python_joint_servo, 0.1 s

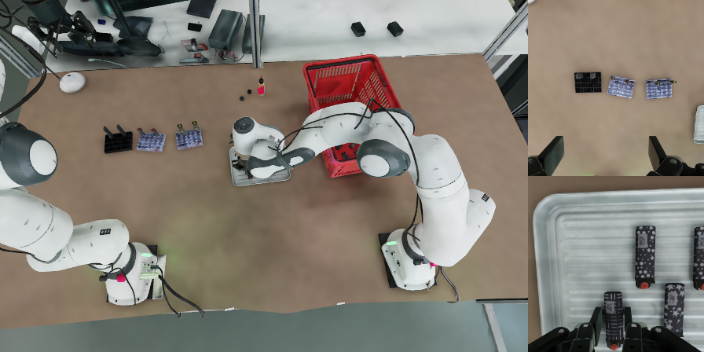R joints 41 48 20 -90 -21 136 65, 366 67 19, 1 0 -100, 10 -99 0, 28. L joints 10 4 -10 -78 1 81 -4, 556 552 531, -1 -1 -100, 10 -99 1, 88. Camera -175 15 1166, 41 -1 -91, -5 -100 -1
right.servo_j([0.718, 0.844, 0.344, -1.574, -0.365, 2.371, 1.134])
right.gripper.move(0.028)
left.servo_j([0.176, 0.065, -0.173, -1.357, 0.012, 1.411, -0.076])
left.gripper.move(0.088)

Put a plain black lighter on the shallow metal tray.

right.servo_j([0.703, 0.797, 0.357, -1.603, -0.354, 2.351, 1.131])
right.gripper.move(0.030)
